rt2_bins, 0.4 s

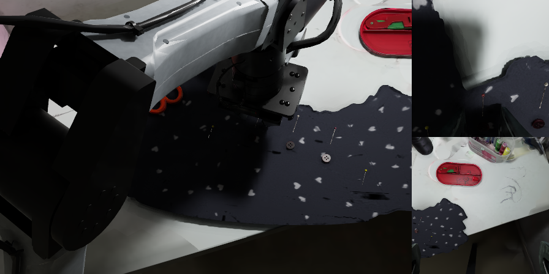R 279 -271 312, 47 1 -88, 3 -100 0, 98. L 307 11 31, -2 2 -100, -31 -95 -1, 29. Camera -1 3 708, 38 10 -92, 3 -100 -9

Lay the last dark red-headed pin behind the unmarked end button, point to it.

0 128 128 128 128 128 128 0 128 146 172 119 105 141 177
